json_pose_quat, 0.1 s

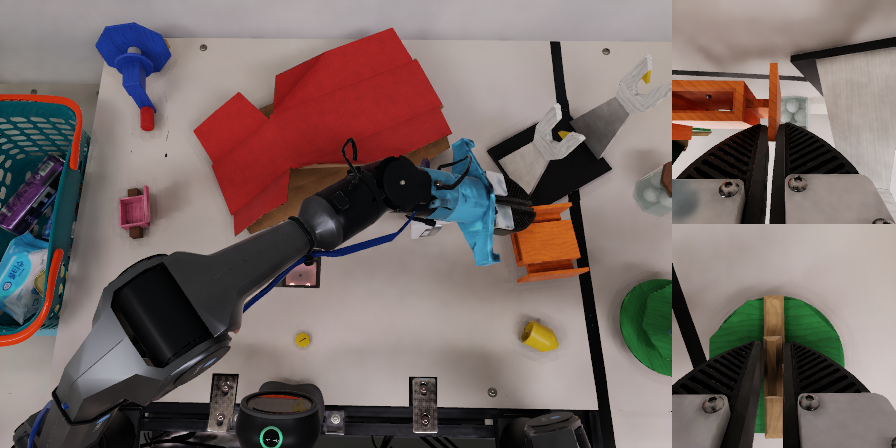R 160 -484 101, 47 -15 -87, -34 -94 -1, 12. L 310 -277 88, 10 -83 -55, 99 12 -1, 4. Camera 110 -32 700, 27 1 -96, 1 -100 -1
{"right": {"position": [0.160, -0.484, 0.101], "rotation": [0.037, 0.953, -0.166, 0.251], "gripper": 0.012}, "left": {"position": [0.310, -0.277, 0.088], "rotation": [0.353, 0.582, 0.661, -0.316], "gripper": 0.004}}

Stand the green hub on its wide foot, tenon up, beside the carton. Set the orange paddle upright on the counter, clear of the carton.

{"right": {"gripper": 0.000}, "left": {"position": [0.304, -0.254, 0.101], "rotation": [0.349, 0.621, 0.638, -0.292], "gripper": 0.000}}
